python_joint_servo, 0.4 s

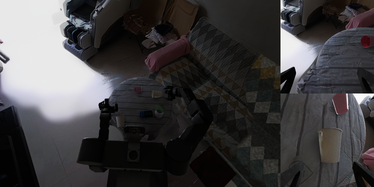R joints -59 36 66 -53 4 52 -22, 568 -217 115, 29 68 -68, 91 2 41, 79. L joints -3 -6 2 113 5 0 -43, 437 238 168, 92 1 -39, 0 -100 -2, 99. Camera -105 -36 1234, 51 3 -86, 4 -100 0
right.servo_j([-1.027, 0.624, 1.152, -0.925, 0.073, 0.914, -0.380])
right.gripper.move(0.079)
left.servo_j([-0.045, -0.107, 0.040, 1.973, 0.087, 0.004, -0.755])
left.gripper.move(0.099)

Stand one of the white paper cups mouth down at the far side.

right.servo_j([-1.042, 0.593, 1.175, -0.863, 0.107, 0.905, -0.399])
right.gripper.move(0.078)
